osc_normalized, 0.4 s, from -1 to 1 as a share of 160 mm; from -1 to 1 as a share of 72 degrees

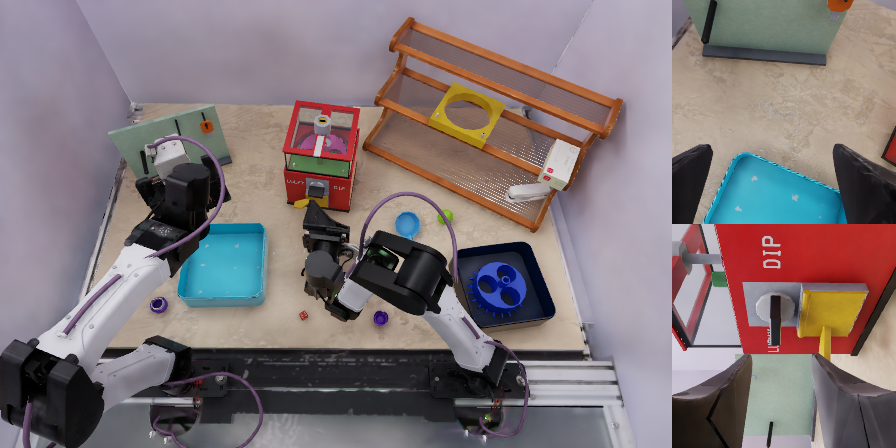R 356 34 98, 99 -14 -1, -1 -3 -100, 45. L 334 285 215, 84 35 -42, 41 -91 7, 90. Camera -155 3 963, 48 -2 -88, 0 -100 2

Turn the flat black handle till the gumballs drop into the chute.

[0.005, 0.002, 0.002, 0.004, -0.001, -0.005, 0.00, 0.000, 0.000, 0.000, 0.000, 0.000, 0.000, -1.00]
